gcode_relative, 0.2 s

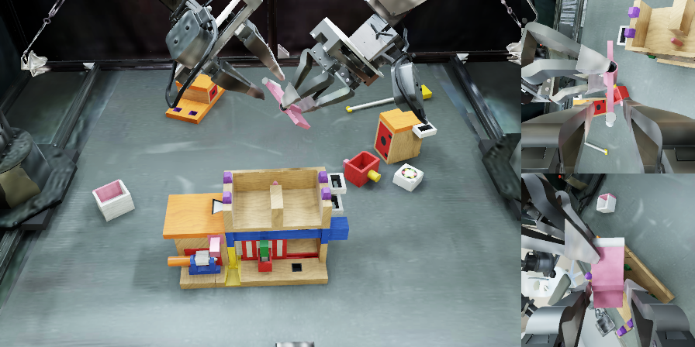R -53 -27 224, -21 70 -68, 53 -51 -68, 35. L -28 11 242, -19 -72 -67, -20 70 -69, 26. Camera -562 8 586, 72 3 -70, 1 -100 -3

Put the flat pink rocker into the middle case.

T1 G91 G1 X0.0 Y0.0 Z0.0 A0.0 B0.0 C0.0 S0.0
T2 G91 G1 X-0.3 Y-0.2 Z-0.5
